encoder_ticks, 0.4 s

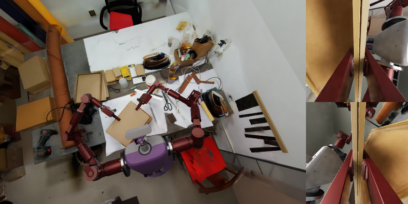R joints -2 68 30 -76 143 83 -22, 380 -3 265, -59 81 0, 36 26 -90, 11. L joints -23 62 -26 -82 -143 103 -15, 332 164 294, -73 -52 -44, -35 -26 90, 11. Camera 139 -80 1417, 22 -7 -97, -29 -96 0
2022,2819,2393,1183,3680,2990,1795,11,1782,2754,1753,1120,418,3217,1875,11

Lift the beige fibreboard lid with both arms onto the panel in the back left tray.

2051,2845,2389,1221,3686,3003,1833,0,1784,2757,1747,1166,394,3242,1889,0
